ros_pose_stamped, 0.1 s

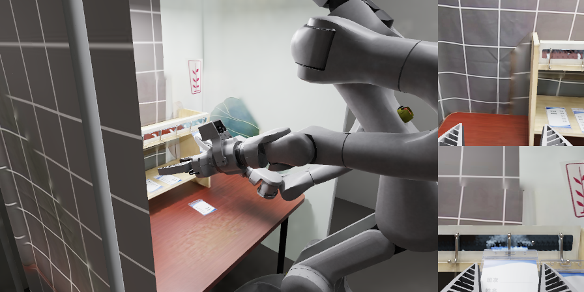R 486 -59 302, 95 -10 31, -10 -99 0, 62. L 338 271 332, 93 2 -36, 1 -100 -2, 78. Camera -203 809 668, 54 -77 -34, -82 -58 0
right_pose: {position: {x: 0.4861, y: -0.0585, z: 0.3024}, orientation: {x: 0.588, y: -0.031, z: 0.807, w: 0.042}}
right_gripper: {position: 0.0622}
left_pose: {position: {x: 0.3380, y: 0.2706, z: 0.3319}, orientation: {x: -0.826, y: 0.002, z: -0.564, w: 0.013}}
left_gripper: {position: 0.0783}

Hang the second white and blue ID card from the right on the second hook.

right_pose: {position: {x: 0.4874, y: -0.0583, z: 0.3016}, orientation: {x: 0.588, y: -0.031, z: 0.808, w: 0.041}}
right_gripper: {position: 0.0605}
left_pose: {position: {x: 0.3380, y: 0.2705, z: 0.3318}, orientation: {x: -0.826, y: 0.002, z: -0.564, w: 0.013}}
left_gripper: {position: 0.0793}
